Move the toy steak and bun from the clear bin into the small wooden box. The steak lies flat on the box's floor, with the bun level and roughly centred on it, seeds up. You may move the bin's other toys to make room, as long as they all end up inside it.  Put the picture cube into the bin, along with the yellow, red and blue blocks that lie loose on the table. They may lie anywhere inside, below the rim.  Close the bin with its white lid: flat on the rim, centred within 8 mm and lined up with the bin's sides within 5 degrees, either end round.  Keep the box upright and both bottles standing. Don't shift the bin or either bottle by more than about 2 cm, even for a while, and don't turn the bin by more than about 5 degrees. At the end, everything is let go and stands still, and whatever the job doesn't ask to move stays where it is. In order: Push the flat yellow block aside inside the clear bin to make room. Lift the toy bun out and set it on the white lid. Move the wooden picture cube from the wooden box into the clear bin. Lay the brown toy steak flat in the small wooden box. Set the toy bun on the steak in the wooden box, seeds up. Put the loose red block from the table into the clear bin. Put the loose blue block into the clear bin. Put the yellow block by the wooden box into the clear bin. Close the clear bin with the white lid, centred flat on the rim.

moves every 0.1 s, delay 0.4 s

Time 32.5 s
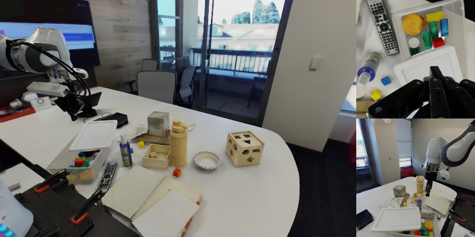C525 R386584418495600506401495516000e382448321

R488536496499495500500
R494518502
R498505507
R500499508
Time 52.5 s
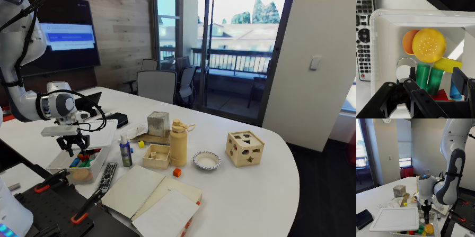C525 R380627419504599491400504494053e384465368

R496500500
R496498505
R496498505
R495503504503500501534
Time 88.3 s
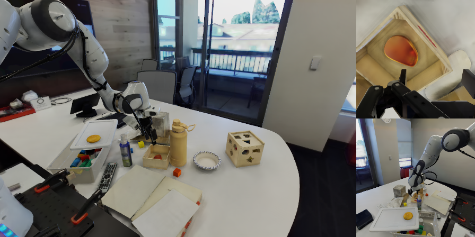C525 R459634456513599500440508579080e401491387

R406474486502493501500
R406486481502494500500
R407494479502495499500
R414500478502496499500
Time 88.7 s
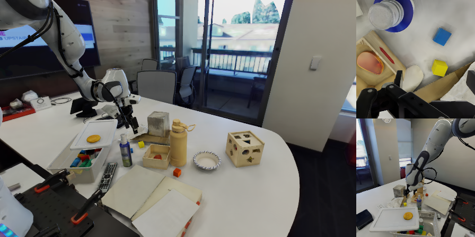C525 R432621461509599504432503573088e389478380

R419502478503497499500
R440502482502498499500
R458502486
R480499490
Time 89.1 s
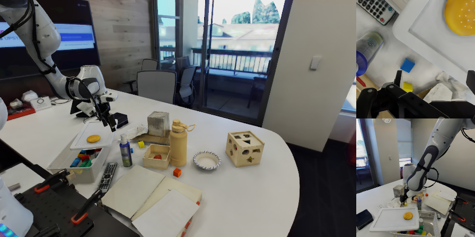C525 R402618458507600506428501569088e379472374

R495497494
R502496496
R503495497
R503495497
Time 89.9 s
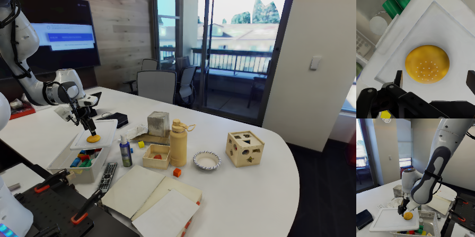C525 R381621454507600507426500568088e370471372

R499498499
hold
hold
hold
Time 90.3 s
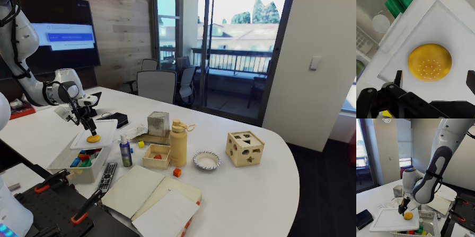C525 R382620453508599508426500567088e370470371

hold
hold
hold
hold
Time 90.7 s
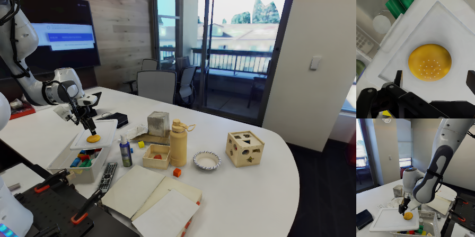C525 R382619453508599508426500567088e370470371

R502513505500503500500
R503524509500507500500
R503529510500507500500
R503532511501505500500
R502529511
R500525510
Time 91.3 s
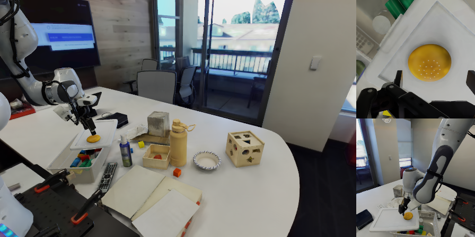C525 R382620453508599508427500568088e370470371

R499520509
R499516507
R499512507
R498510507
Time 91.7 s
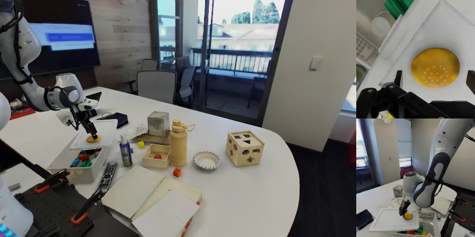C525 R383626453510599508429501571088e369474374

R498508508
R498507508
R498507508
R498507508
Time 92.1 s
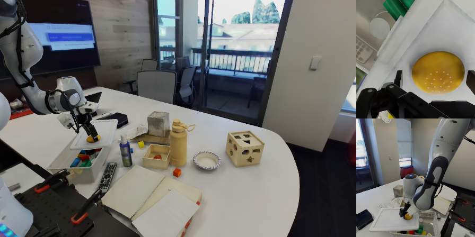C525 R383629452510599508430501571088e368476376

R499507507
R500505505
R500503503
hold
hold
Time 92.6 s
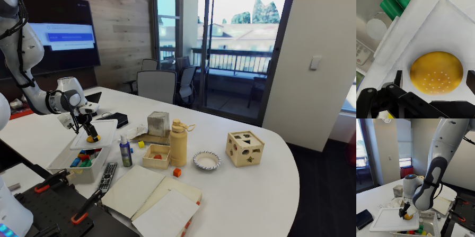C525 R383630453509599508431500572088e369477377

hold
R500498499
R500499498
R500499498
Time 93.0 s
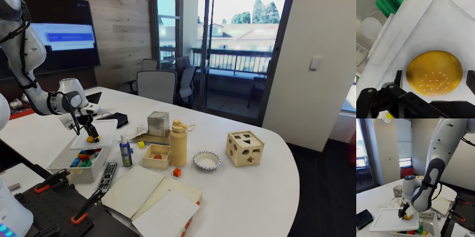C525 R383631455508599509431500572088e369478378

R500499498
R500499498
R500499498
R500499498
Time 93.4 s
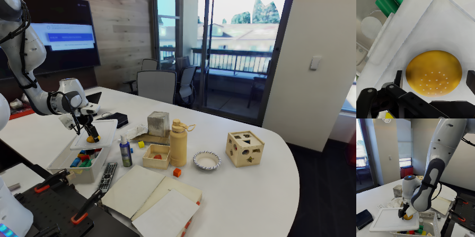C525 R383631455508599509430500572088e369478378

R500498498500500500463
R500498498500500500463
R500498498500500500467
R500499498500500500477
R500499498500500500477
R500499498500500500477
R500499498
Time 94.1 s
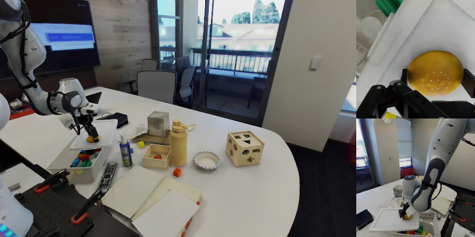C525 R383631455508599509430500572075e369478378

R500499498
hold
hold
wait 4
R505496503
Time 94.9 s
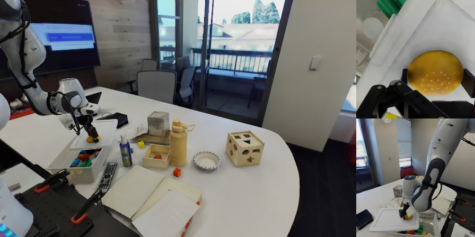C525 R383631454508599508431500572074e369478378

R511494505499501499490
R533492511499503499490
R552491516498505499490
R570491522496507499490
R581491526495508499490
R585494525495509499490
R586499523495509499490
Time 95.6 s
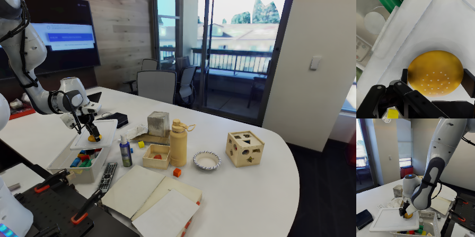C525 R387629455509599509432499573074e371477378

R586508513495508499490
R586516505494508499490
R584525492494507499490
R582530484494507499490
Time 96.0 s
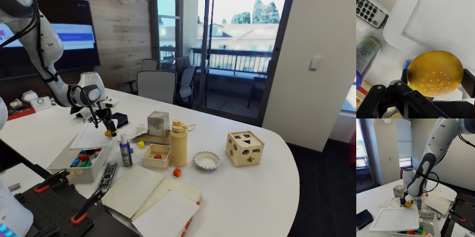C525 R410624461511599507438501579074e380478380

R578534475495506499490
R574535470495506499490
R569535470496506499490
R565533472498505499490
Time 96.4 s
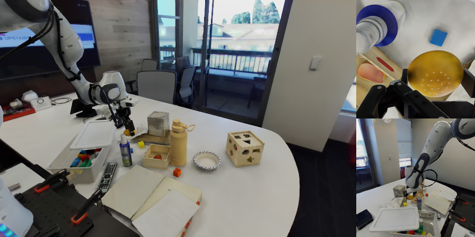C525 R436625460512599504445504584074e390481382

R552530481499504499490
R539528489
R522522499
R510517506
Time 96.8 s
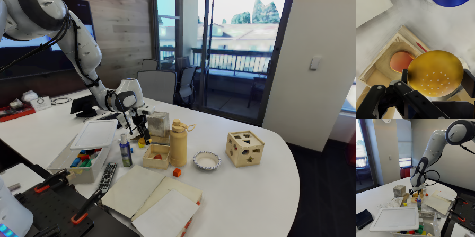C525 R458633449513599498451508587074e401486384

R504513509
R503511510
R504510508
R505509506
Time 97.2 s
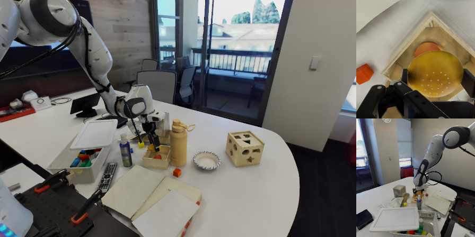C525 R469638442513599497454509588074e407489385

R505508503
R503505502
R502501501
hold
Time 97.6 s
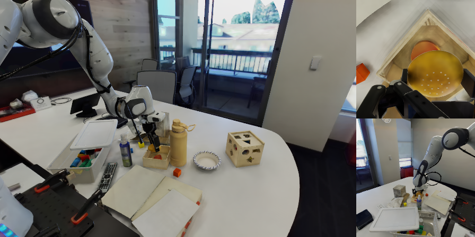C525 R469639444513599497453509588074e407491385

R499497500
R498498499
R498498498
R498498498
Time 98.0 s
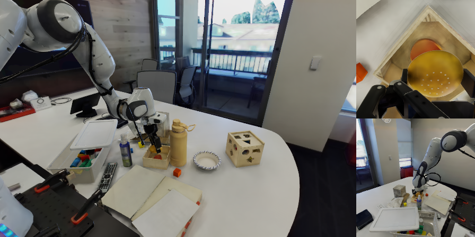C525 R470641445514599497454509588074e408493386

R498498498
R498498498
R498498498
R498498498
R501512499
R504526500499499501490
R506532500
R508534501
R509530503
R508525504
R506519504
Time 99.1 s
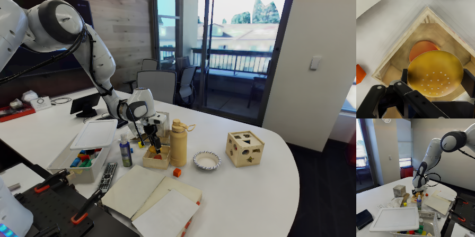C525 R470643444513599497453509588074e409495387

R505516503
R505512504
R505509504
R505507505
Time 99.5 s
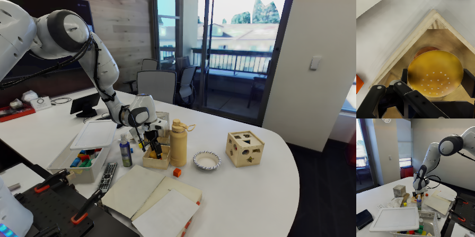C525 R470650443512599496453509588074e411499388

R505507505
R505507505
R505507504
R504507504
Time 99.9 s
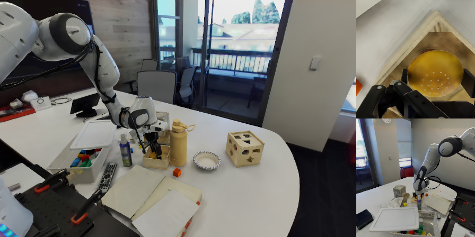C525 R470652442512599496453509588074e412501389

R503505503
R502503502
hold
hold
hold
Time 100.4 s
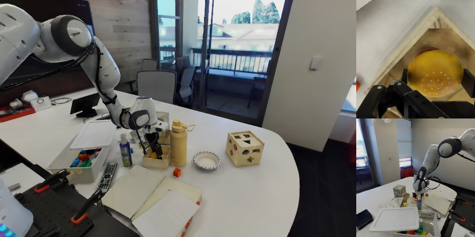C525 R471653443513599497453509588074e412502389

R499498499
R499499499
R499499499
R499499499
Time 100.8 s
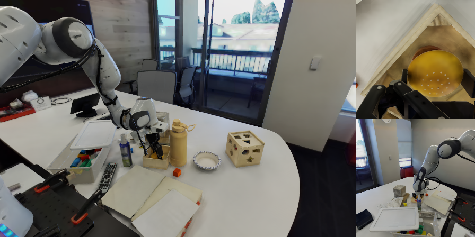C525 R472654444513599497453509588074e412503389

R499499499
R499499499
R499499499
R499499499500500500514
R499498499500500500509
R498498496500500500509
R497498494
R495487494
R494476495
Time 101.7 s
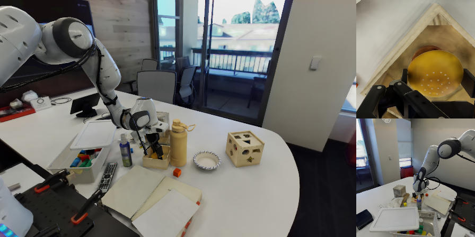C525 R472654444513599497453509588078e412503389

R499456491500495501500
R504440487501490501500
R516437468501480503468
R527440450502472504468
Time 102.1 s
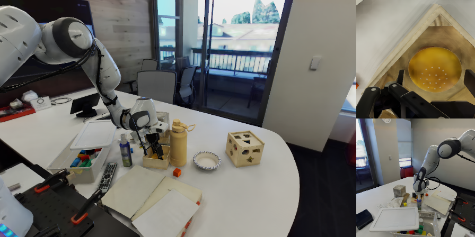C525 R472653444513599497453509588083e412502389

R538459434502469505472
R546475426503469504482
R546494431502474503492
R543508441502480502500
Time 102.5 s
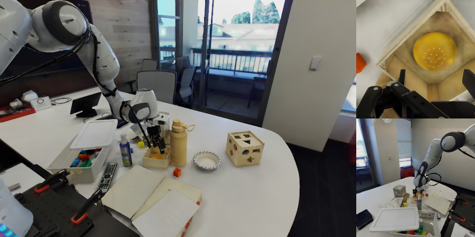C525 R475640442513599501442506582075e415493383

R529515460501486501500
R519517476501490500500
R508515491500493499500
R502511500500495499500
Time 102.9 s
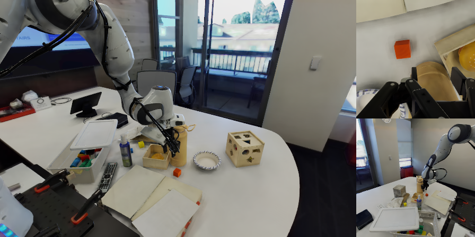C525 R491633422507600507422501563052e430483368

R500508504500497499500
R501505504
R503505502
R504505500
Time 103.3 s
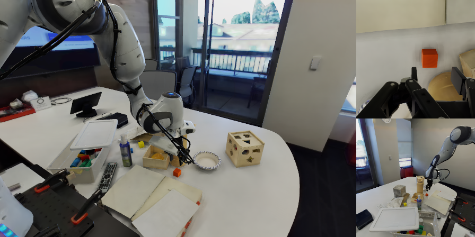C525 R498636413504600509417499556052e438484360

R504505500
R503504500
R502502501
hold
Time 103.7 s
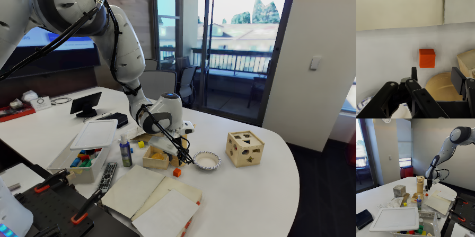C525 R497637414505599509416499554052e438485361

hold
hold
hold
hold
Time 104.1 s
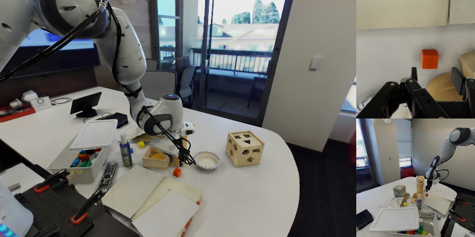C525 R498638413505599509415500553052e439486361

hold
hold
R501512505501501499500
R504525510502502499500
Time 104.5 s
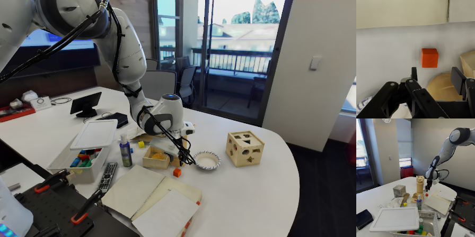C525 R498638414505599509416500554052e439486361

R505534511
R505541509
R505537507
R505532506
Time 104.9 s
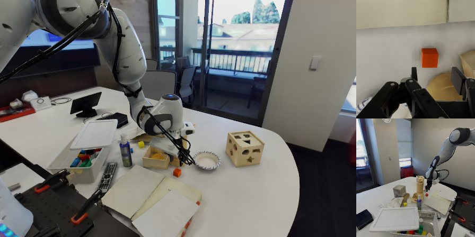C525 R498639414506599509416500554052e439487361

R505523505
R504517504
R503512502
R501510501
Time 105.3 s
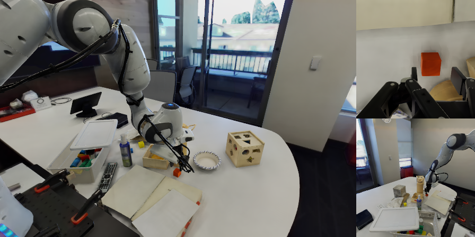C525 R498649416506599510417499555052e442495364

R500507501
R500504501
R501502501
R502501501
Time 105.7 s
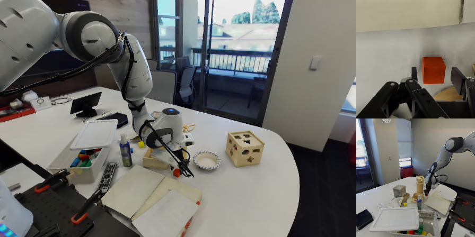C525 R499654416506599510417499555052e444499365

R502501500501500500460
R501501500501500500460
R501501500501500500460
R501501500500499500469
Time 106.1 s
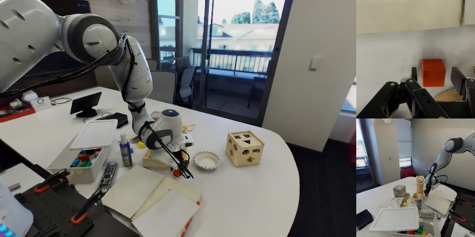C525 R499655416506599510417499555052e444500365

R493495499500498499477
R486489498499497499478
R466476495498493499478
R446464491496490499490
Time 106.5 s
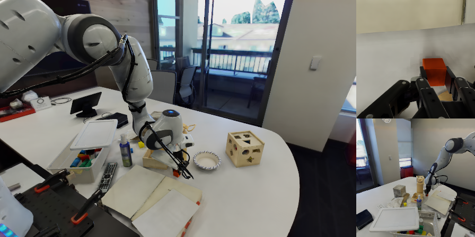C525 R499655416506599511417499556029e445500365

R428450488495487498490
R418439484494486498490
R414434479493485497490
R414432475493486497490
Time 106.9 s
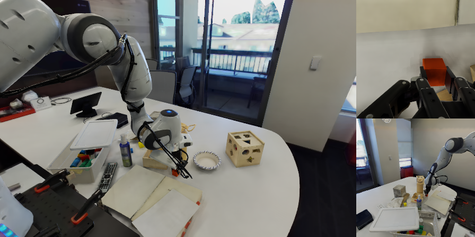C525 R496654417506599511416499554029e443498366

R413435473493487497490
R412438473494488497490
R410444474494488498490
R409449475494487498490
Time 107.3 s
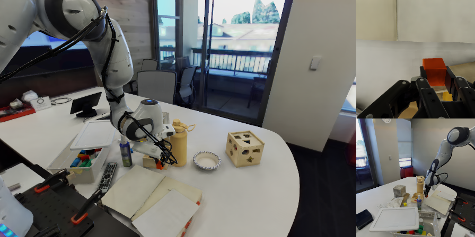C525 R475643418506599509409502541029e431485367

R407456476494487498490
R406461477494487498490
R405468478493488499490
R405474480493488500490
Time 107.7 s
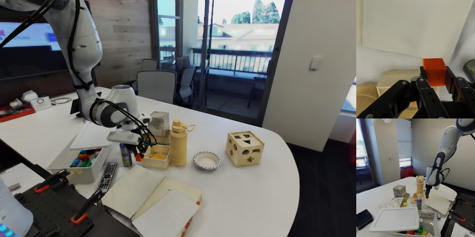C525 R451629416509600505404507527029e412470366

R407485481493488500490
R410494482493488499490
R423514484493489499490
R436530487494490498490
